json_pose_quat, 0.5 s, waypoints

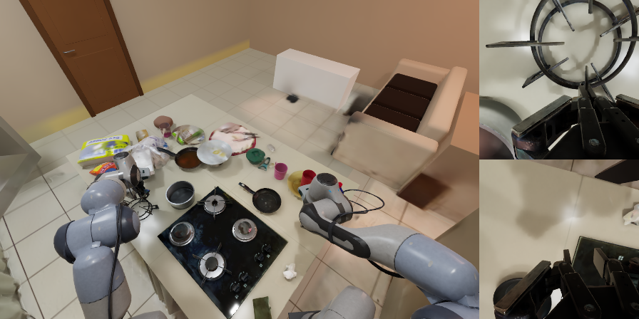R 393 -343 206, 0 0 -100, -86 50 0, 35. L 669 517 82, -3 2 -100, 44 90 1, 4. Camera -42 -4 1139, 68 -4 -73, -6 -100 0
{"right": {"position": [0.393, -0.343, 0.206], "rotation": [0.001, 0.498, -0.867, 0.002], "gripper": 0.035}, "left": {"position": [0.669, 0.517, 0.082], "rotation": [0.015, -0.228, -0.973, -0.008], "gripper": 0.004}}

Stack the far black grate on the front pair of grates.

{"right": {"position": [0.392, -0.343, 0.206], "rotation": [-0.001, 0.500, -0.866, 0.000]}, "left": {"position": [0.675, 0.516, 0.079], "rotation": [-0.001, -0.233, -0.972, 0.001], "gripper": 0.003}}
